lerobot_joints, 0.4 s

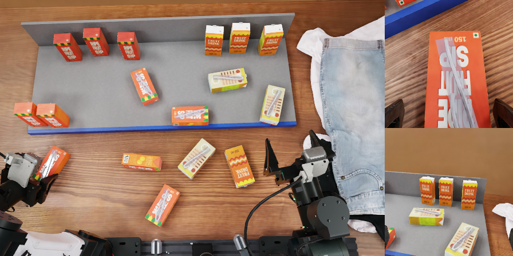R joints 9 -3 0 -4 -2 0, 237 -203 200, 98 19 -2, 19 -98 0, 93. L joints 65 101 43 -35 45 96, 207 417 30, 62 -33 -71, -48 -87 -3, 73. Camera 38 2 901, 31 1 -95, -1 -100 -2
{"right_j1.pos": 9.2, "right_j2.pos": -3.3, "right_j3.pos": 0.2, "right_j4.pos": -3.7, "right_j5.pos": -2.1, "right_j6.pos": 0.0, "right_grip.pos": 99, "left_j1.pos": 65.4, "left_j2.pos": 100.8, "left_j3.pos": 42.9, "left_j4.pos": -34.8, "left_j5.pos": 44.6, "left_j6.pos": 96.5, "left_grip.pos": 78}

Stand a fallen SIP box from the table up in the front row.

{"right_j1.pos": 9.2, "right_j2.pos": -3.3, "right_j3.pos": 0.2, "right_j4.pos": -3.7, "right_j5.pos": -2.1, "right_j6.pos": 0.0, "right_grip.pos": 99, "left_j1.pos": 63.3, "left_j2.pos": 101.8, "left_j3.pos": 40.9, "left_j4.pos": -30.6, "left_j5.pos": 44.9, "left_j6.pos": 92.8, "left_grip.pos": 71}
